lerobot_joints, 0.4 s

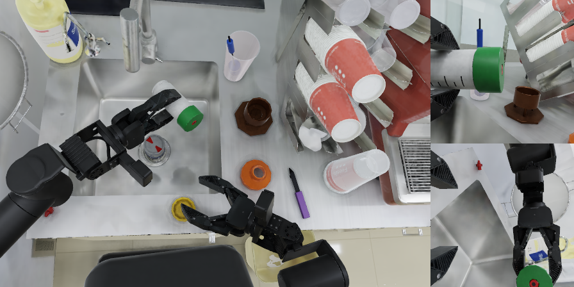R joints 43 -19 -1 -138 -14 20 44, 269 -52 364, 47 84 -28, 80 -53 -26, 79. L joints -13 40 -38 -111 -45 -8 -14, 473 -12 421, 60 -78 -19, -25 4 -97, 52. Camera 147 -7 1165, 28 -13 -95, -3 -99 12
{"right_j1.pos": 43.4, "right_j2.pos": -19.2, "right_j3.pos": -1.1, "right_j4.pos": -137.8, "right_j5.pos": -14.0, "right_j6.pos": 20.5, "right_j7.pos": 44.4, "right_grip.pos": 73, "left_j1.pos": -13.0, "left_j2.pos": 39.5, "left_j3.pos": -37.6, "left_j4.pos": -111.5, "left_j5.pos": -44.6, "left_j6.pos": -7.9, "left_j7.pos": -13.9, "left_grip.pos": 48}

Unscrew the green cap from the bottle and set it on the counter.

{"right_j1.pos": 32.8, "right_j2.pos": -3.2, "right_j3.pos": -12.7, "right_j4.pos": -143.6, "right_j5.pos": -49.2, "right_j6.pos": 52.1, "right_j7.pos": 21.9, "right_grip.pos": 74, "left_j1.pos": -13.0, "left_j2.pos": 39.5, "left_j3.pos": -37.6, "left_j4.pos": -111.5, "left_j5.pos": -44.6, "left_j6.pos": -7.9, "left_j7.pos": -13.9, "left_grip.pos": 9}
